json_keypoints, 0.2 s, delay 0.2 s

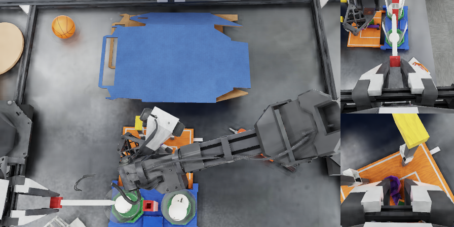R -20 33 23, 42 -22 -88, -46 -89 0, 20. L -158 235 169, 0 -70 -71, -100 0 0, 20. Camera -173 -7 781, 30 2 -95, 0 -100 -2
{"right": {"points": [-70.2, 59.4, 129.2, -11.0, 51.0, 23.2, -29.4, 15.3, 23.4]}, "left": {"points": [-157.6, 319.0, 254.6, -178.3, 235.1, 168.9, -138.1, 235.0, 168.7]}}

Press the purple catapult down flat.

{"right": {"points": [-63.9, 51.5, 153.8, -16.3, 46.2, 42.6, -31.4, 16.9, 42.4]}, "left": {"points": [-157.4, 319.0, 254.7, -171.9, 235.1, 169.0, -144.6, 235.0, 168.8]}}
